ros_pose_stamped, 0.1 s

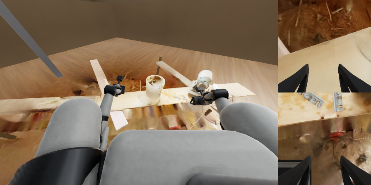R 471 -416 135, 45 0 -89, -1 -100 0, 46. L 584 218 186, 75 -10 -66, -19 -98 -7, 46. Base. Camera 63 58 679, 69 0 -72, 0 -100 0
right_pose: {position: {x: 0.4706, y: -0.4155, z: 0.1352}, orientation: {x: 0.973, y: -0.003, z: 0.230, w: 0.001}}
right_gripper: {position: 0.0461}
left_pose: {position: {x: 0.5837, y: 0.2179, z: 0.1857}, orientation: {x: 0.905, y: -0.100, z: 0.413, w: 0.008}}
left_gripper: {position: 0.0462}
base: {forward: 0.0000, left: 0.0000, turn_left: 0.000}

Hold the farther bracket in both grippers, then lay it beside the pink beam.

right_pose: {position: {x: 0.4709, y: -0.4154, z: 0.1353}, orientation: {x: 0.973, y: -0.003, z: 0.230, w: 0.002}}
right_gripper: {position: 0.0463}
left_pose: {position: {x: 0.5837, y: 0.2179, z: 0.1858}, orientation: {x: 0.905, y: -0.100, z: 0.414, w: 0.008}}
left_gripper: {position: 0.0458}
base: {forward: 0.0094, left: -0.0029, turn_left: 0.006}
